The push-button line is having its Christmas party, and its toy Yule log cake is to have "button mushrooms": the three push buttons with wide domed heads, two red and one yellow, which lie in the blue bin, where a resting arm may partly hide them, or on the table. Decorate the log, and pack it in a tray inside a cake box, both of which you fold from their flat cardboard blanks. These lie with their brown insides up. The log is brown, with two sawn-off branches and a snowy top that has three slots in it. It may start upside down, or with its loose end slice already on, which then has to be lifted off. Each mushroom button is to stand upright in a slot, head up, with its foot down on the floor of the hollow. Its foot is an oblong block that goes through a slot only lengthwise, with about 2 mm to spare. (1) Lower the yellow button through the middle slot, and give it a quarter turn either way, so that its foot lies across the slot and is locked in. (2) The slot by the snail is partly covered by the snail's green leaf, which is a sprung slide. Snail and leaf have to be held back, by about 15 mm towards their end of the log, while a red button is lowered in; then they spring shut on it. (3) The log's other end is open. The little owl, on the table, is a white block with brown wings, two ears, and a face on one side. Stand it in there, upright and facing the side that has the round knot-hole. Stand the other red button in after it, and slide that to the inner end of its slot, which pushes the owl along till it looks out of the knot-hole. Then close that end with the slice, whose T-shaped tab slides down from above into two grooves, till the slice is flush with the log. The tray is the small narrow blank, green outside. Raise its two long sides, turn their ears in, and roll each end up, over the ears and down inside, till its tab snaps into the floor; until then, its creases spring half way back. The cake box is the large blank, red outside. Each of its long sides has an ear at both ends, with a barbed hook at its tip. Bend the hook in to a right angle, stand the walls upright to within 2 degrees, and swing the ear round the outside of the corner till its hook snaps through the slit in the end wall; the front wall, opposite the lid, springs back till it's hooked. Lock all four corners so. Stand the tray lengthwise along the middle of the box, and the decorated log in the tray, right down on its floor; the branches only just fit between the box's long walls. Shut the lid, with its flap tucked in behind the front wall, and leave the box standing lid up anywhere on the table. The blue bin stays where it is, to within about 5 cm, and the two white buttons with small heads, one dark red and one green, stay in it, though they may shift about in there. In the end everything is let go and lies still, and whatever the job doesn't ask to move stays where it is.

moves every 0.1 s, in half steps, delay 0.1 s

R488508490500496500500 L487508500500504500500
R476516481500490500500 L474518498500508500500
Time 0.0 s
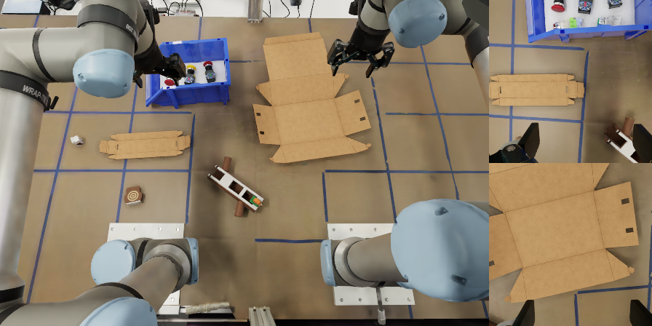C572 R569661366502599489600497492087 L443650350499600509600500507087

R439538453501478502500 L437542497498520501495
R407556427504466503500 L402564495498532501495
R375576401505454504500 L366590494496544502491
R351590382505446504500 L340608492496554502491
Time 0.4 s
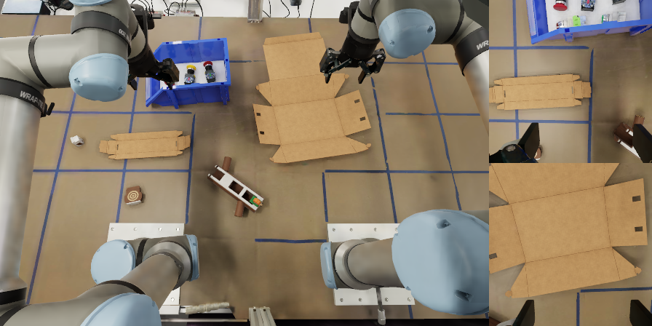C572 R561666360502599490600498502087 L435656350500600509600500498085

R338600369506440503500 L321620491496558502489
R329606362506438503500 L311628489495562503491
R325608357507436505500 L308630488495564503489
R324610356506436506500 L306632488495564503491
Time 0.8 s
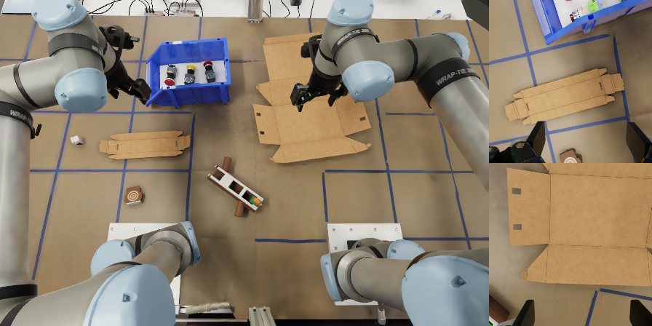C572 R542678345503600493596499527087 L413670349501600507596501474076

R324610356506436506500 L304634489495564503489
R324610356506434506500 L304634489495564503491
R324610356505434504495 L303634487495564503489
R324612356505434504495 L303634487495564503490
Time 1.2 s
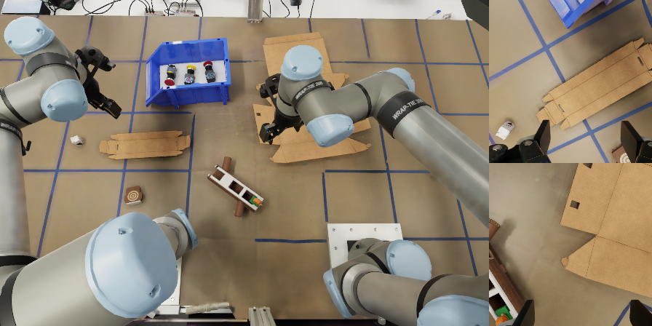C572 R520691328502600496586501551087 L390686348501600504586501449067

R336604365505438504495 L303634487495564503489
R348598375505442504490 L305632486495564503491
R370584392505450504500 L317624488496560502490
R390574407504458503500 L329616489496556502492
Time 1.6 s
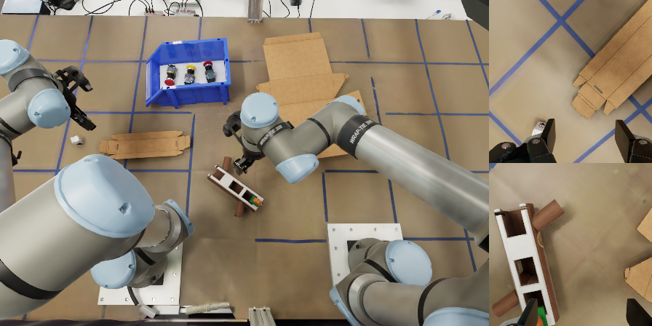C572 R501704312501600498570501571082 L366702347501600502570501428058

R414560428504468503500 L354600489496548502493
R434550444503476501500 L375586491496542502494
R456534464503484501500 L404564494498530501500
R474522477502490499500 L428548497498522501500
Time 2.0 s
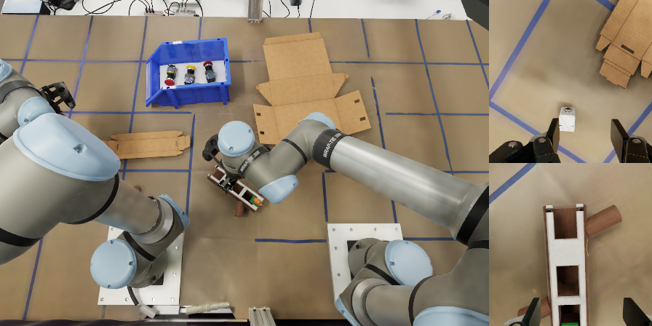C572 R491711304500600499560500580077 L349714346501600500554500416051

R486512487 L453530498498514501500
R493508495 L472516499498508501500
R496504497 L484508499
L491504500
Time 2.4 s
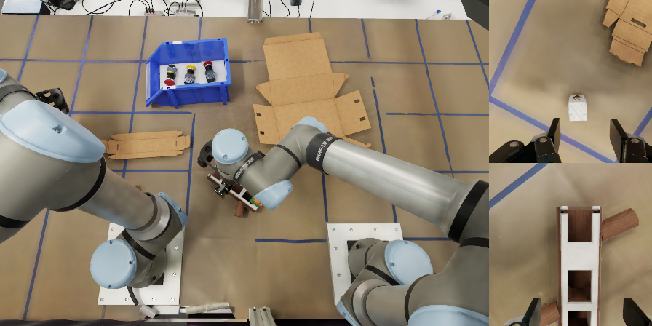C572 R489712302501600500559500581077 L344717346500600500549500413050

L496502500
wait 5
R501508502
R499516503
R498542505
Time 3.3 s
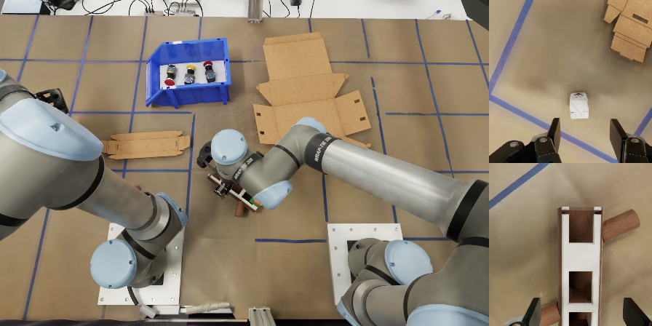C572 R489712302500600500558500581077 L344717346500600499549500413050

R499566507
R499578507
R501584506
R500582504
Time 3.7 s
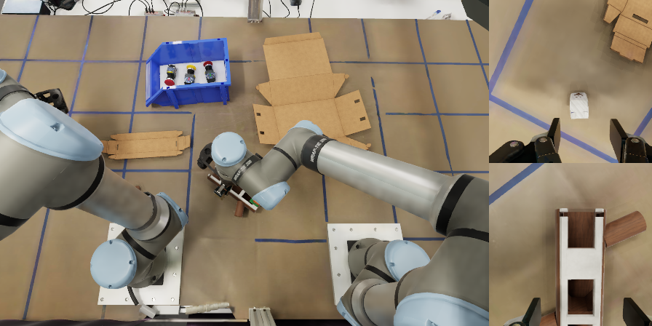C572 R488720303500600500558500581077 L344717346500600499549500413050

R501580502
R502570499
R502562499
R502548499
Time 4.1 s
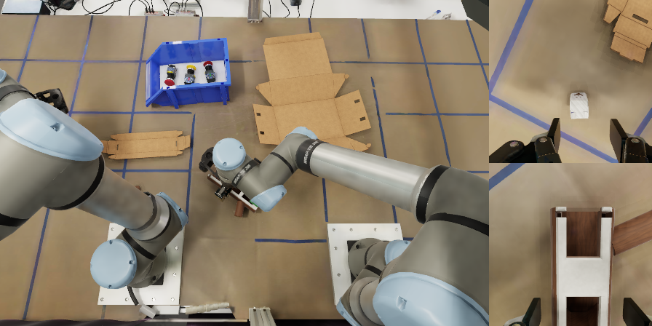C572 R488729304500600500558500581077 L344717346500600499549500413050

R502538499
R502526499
R504516498
R504510498498500501460
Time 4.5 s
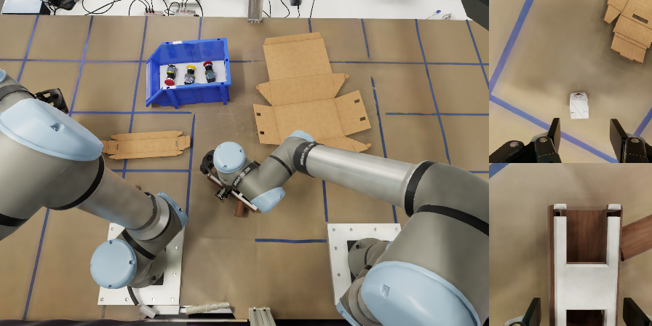C572 R488733304500600500558500581077 L344717346500600499549500413050

R504506498498500501460
R502504499498500501460
hold
R502502499500500500460
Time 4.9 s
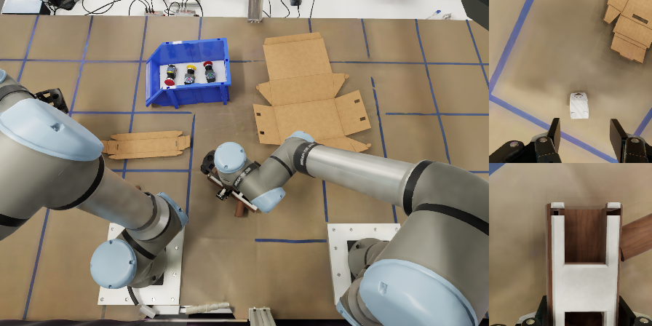C572 R488733304500600500558500581062 L344717346500600500549500413050

R505496497500500500460
R505478497500500500460
R505460497
R502448499
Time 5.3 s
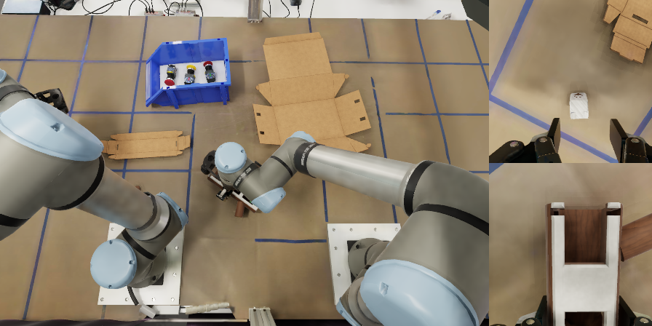C572 R489732303500600499558500581062 L344717346500600499549499413050

R500442500
R498454501
R498468501
R498480501
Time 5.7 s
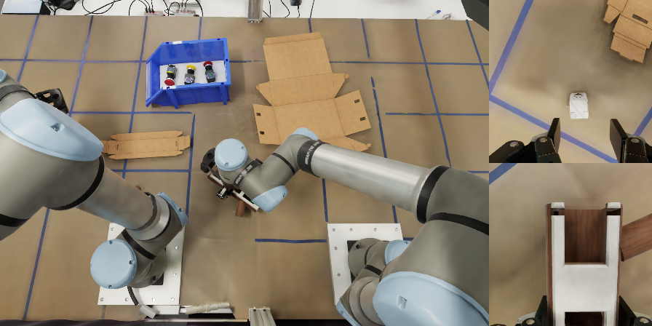C572 R489727303500600499558500581062 L344717346500600499549499413050

R498488501
R498492501
hold
hold
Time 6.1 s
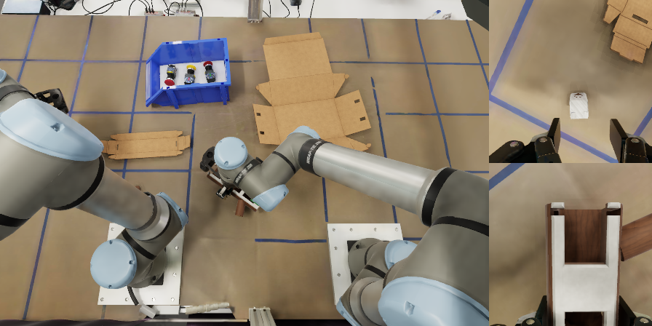C572 R489725303500600500558500581062 L344717346500600499549499413050

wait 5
R502504499
R502504499
hold
hold
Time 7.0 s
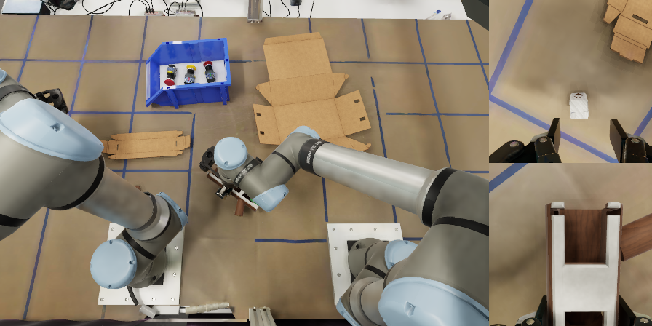C572 R489725303500600500558500581062 L344717346500600499549499413050

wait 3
R498500505500494500490
R497502511500486500490
R491504525500468500490
R483506541501452502490
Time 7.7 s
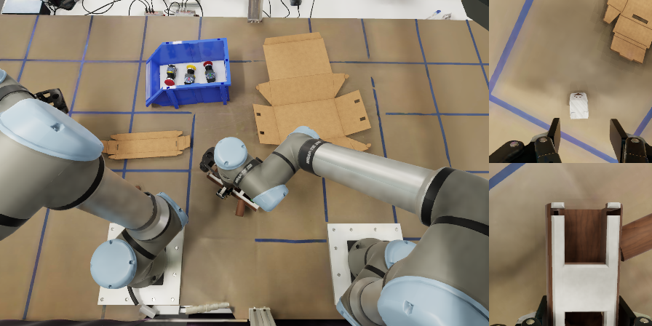C572 R489725304500600500555500583062 L344717346500600499549499413050

R479510554501434502490
R473512564501422502490
R469514571501414502490
R469516573501410502490
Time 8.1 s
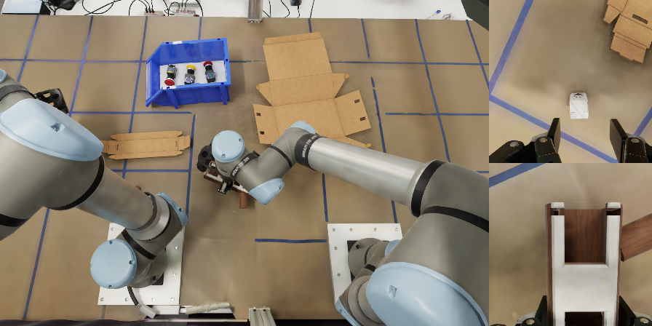C572 R486727310500600500530500595062 L344717346500600499549499413050

R472518567500420500490
R476520558500430500490
R483522541500452500490
R489526526500470500490
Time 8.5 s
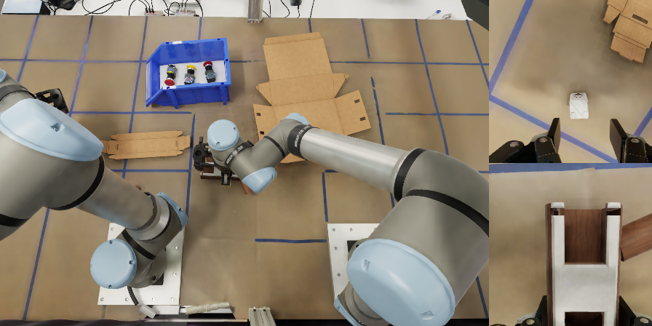C572 R483729317500600500498500600062 L344717346500600499549499413050

R494522514500484500490
R496518509501492502490
R498512505
R497506504
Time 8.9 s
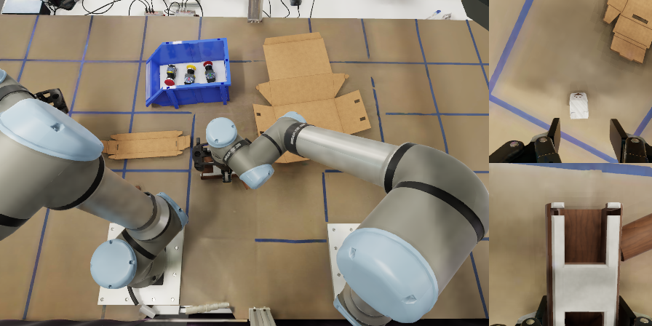C572 R482732319500600500491500600062 L344717346500600499549499413050

R499504503
R498502501
hold
hold
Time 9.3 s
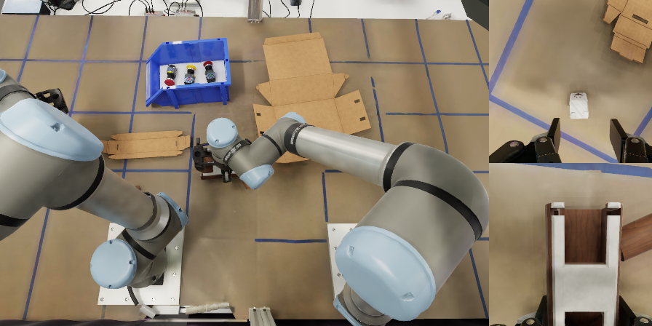C572 R482732319499600500491500600062 L344717346500600499549500413050

hold
R500500500500500500518
R500500500500500500518
R500500500500500500518
R502500499500500500518
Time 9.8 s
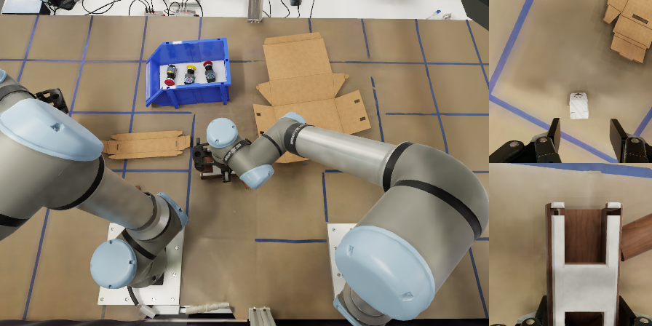C572 R482732319499600500491500600066 L344717346500600499549500413050

R502482499499500498514 L498516501500498500500
R502464499 L496530502500496500500
R502412499 L496560505500492500500
R499364503 L494582506500490500500
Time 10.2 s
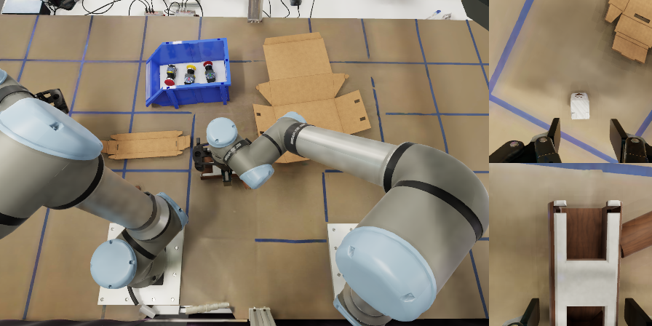C572 R483730319500600499491501600080 L343719346500600500550500413050

R547350507500500521493 L496584505500490500500
R593352509496500540493 L496578502500494500500
R648378514495500564482 L498560501
R688406513494500578482 L500544500
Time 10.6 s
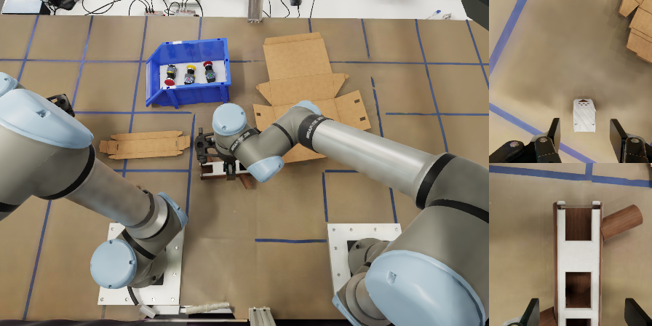C572 R489713320490599498491501600073 L343729347500600500553500415050

R712428516495500589477 L500528500
R724440517495500593478 L502518499
R717448516496502590479 L502510499500500500460
R707452515497502588480 L501506497500500500460
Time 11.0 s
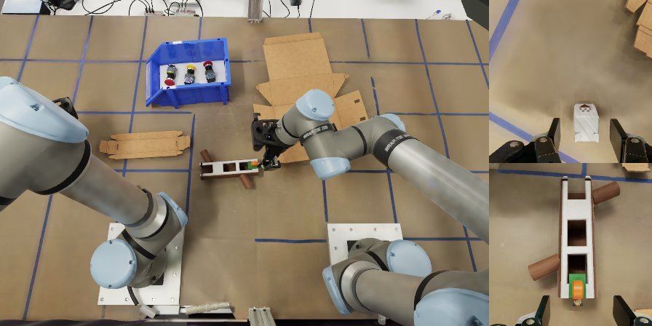C572 R516705323456589493490503599051 L343732347500600500553500415050

R677458515499504575485 L501504497500500500460
R654462513499504566486
R615468512502504551493 L500502500499500498460
R586476509500504538494 L500502500499500498473
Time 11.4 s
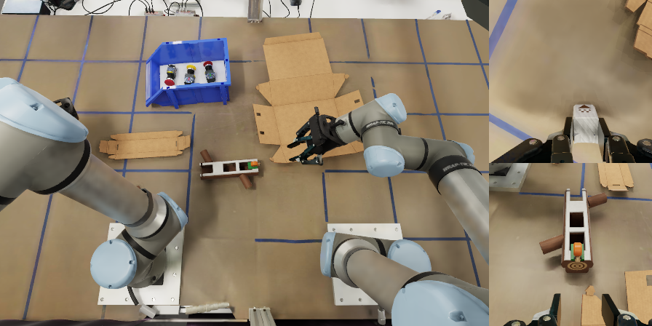C572 R537700324431572492490501599037 L343732346500600500553500415024

R555482505501502524500 L500470500499500498476
R531490504500502513500 L500440500500500500476
R517492502501500506500 L500422500500500500476
R508496502 L498408501
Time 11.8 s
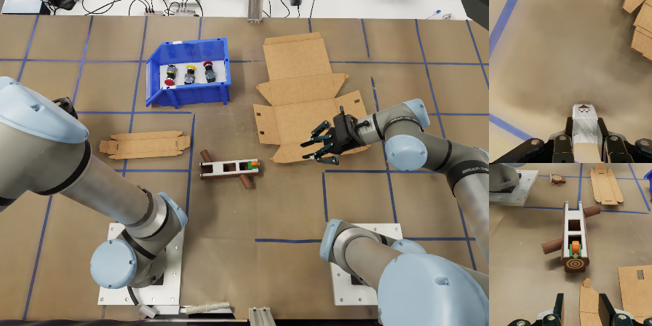C572 R543699325424565493491500600036 L343729346500600499553499415024

R504496503 L498428501
L498450501
L498470501
L499482503
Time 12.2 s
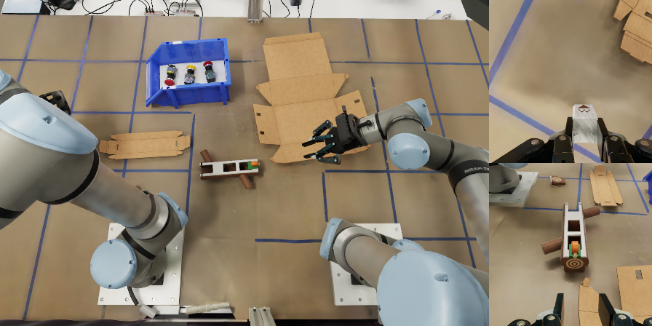C572 R544698325424564493491500600036 L343721346500600499553499415024

L499490503
hold
hold
L500504500
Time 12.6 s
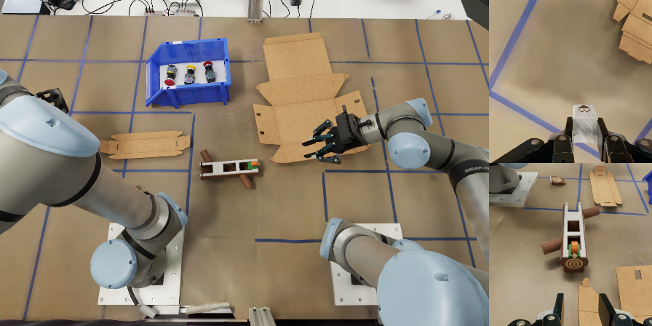C572 R544698325424564493491500600036 L343719346500600500553500415024

L502506499
L502506499
L502506499
L502506499
L502504499
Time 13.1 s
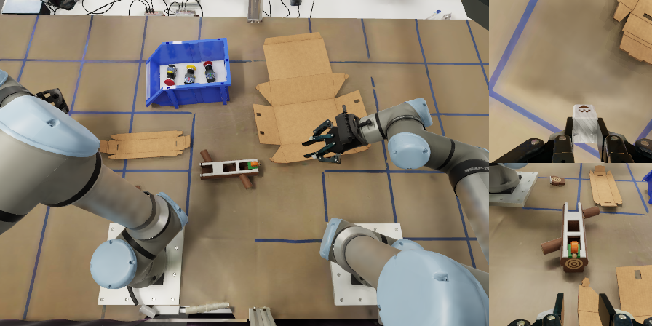C572 R544698325424565493491500600036 L343719346500600500553500415024

hold
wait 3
L502482499500504500490
L504464498500510500490
L527426495500524500490
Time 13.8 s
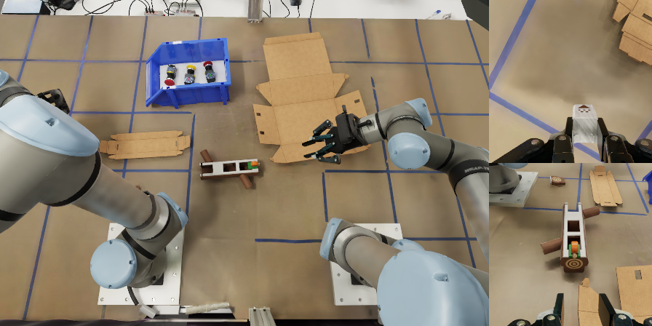C572 R544698325424564493491500600036 L343719346500600499552499415024

L547390491500538500490
L593398480500562500490
L631414469502580499490
L673442458502594499490
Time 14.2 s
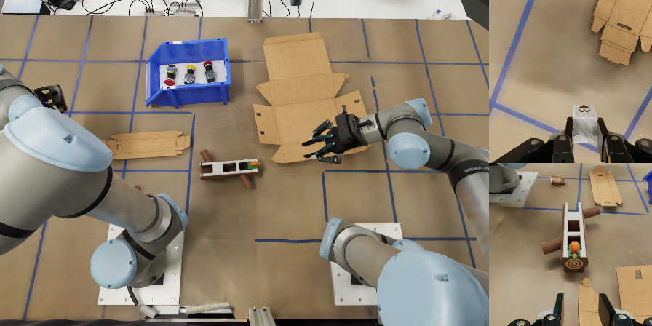C572 R544698325424564493491500600036 L350708345500600499536499407024

L705468450502602499490
L724482445500606500490
L736492441501608502490
L742496440501608502490
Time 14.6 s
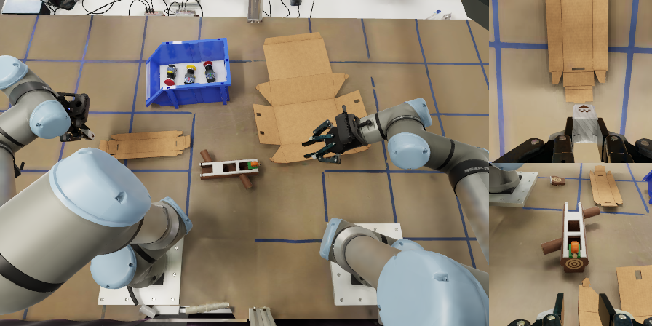C572 R544698325424564493491500600036 L375704339501600500494500400024

L743498437501608502490
L743500437500608500490
L743500437500608500490
L743500437500610500490
